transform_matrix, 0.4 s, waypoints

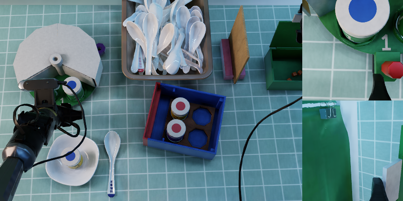R 551 -330 175, 56 -4 -83, -83 5 -56, 39. L 364 269 76, 44 3 -90, 6 -100 0, 37. Camera 53 40 1034, 33 0 -94, -1 -100 0
right matrix: -0.068 -0.828 0.556 0.551 -0.998 0.054 -0.042 -0.330 0.005 -0.558 -0.830 0.175; gripper: 0.039
left matrix: 0.895 0.055 0.442 0.364 0.048 -0.998 0.028 0.269 0.443 -0.004 -0.896 0.076; gripper: 0.037

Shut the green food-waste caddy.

right matrix: -0.066 -0.741 0.668 0.489 -0.998 0.041 -0.053 -0.329 0.011 -0.670 -0.742 0.168; gripper: 0.038
left matrix: 0.895 0.055 0.443 0.364 0.048 -0.999 0.027 0.269 0.444 -0.003 -0.896 0.076; gripper: 0.038
